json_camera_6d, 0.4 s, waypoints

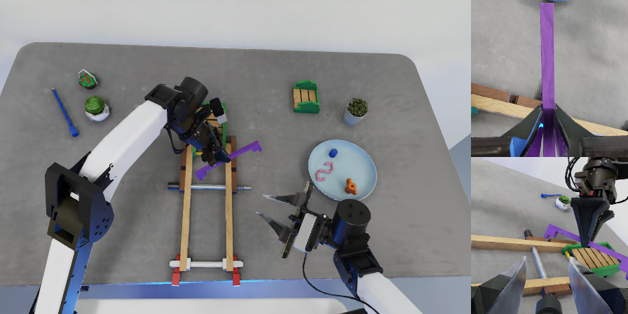R 65 106 726, -87 -33 36, 37 -93 5, 35. L -25 2 811, 60 50 62, 24 63 -74, 10. Camera 842, 8 -48 -88
{"right": {"position": [0.065, 0.106, 0.726], "rotation": [-0.322, -0.177, -0.930, 0.371, -0.927, 0.049], "gripper": 0.035}, "left": {"position": [-0.025, 0.002, 0.811], "rotation": [0.766, -0.590, -0.255, 0.240, 0.630, -0.738], "gripper": 0.010}}

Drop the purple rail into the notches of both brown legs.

{"right": {"position": [0.065, 0.106, 0.726], "rotation": [-0.322, -0.178, -0.930, 0.371, -0.927, 0.049], "gripper": 0.035}, "left": {"position": [-0.059, 0.003, 0.843], "rotation": [0.958, -0.212, -0.191, 0.076, 0.836, -0.544], "gripper": 0.000}}
